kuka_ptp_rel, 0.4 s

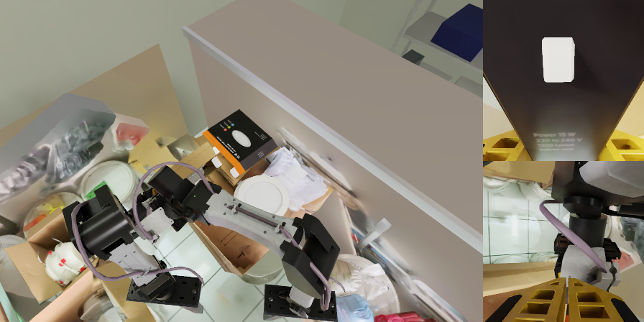R joints 64 98 81 -37 -12 -80, 167 219 179, 5 61 -79, 52 66 54, 0. L joints 44 102 18 37 70 82, 287 262 52, 82 -51 -26, -56 -60 -58, 36. Camera -84 -12 890, 53 2 -84, 9 -100 3

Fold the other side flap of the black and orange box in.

R: PTP_REL {A1 -2.89, A2 -0.46, A3 -1.02, A4 0.27, A5 -1.71, A6 -2.07}
L: GRIP(25.3)
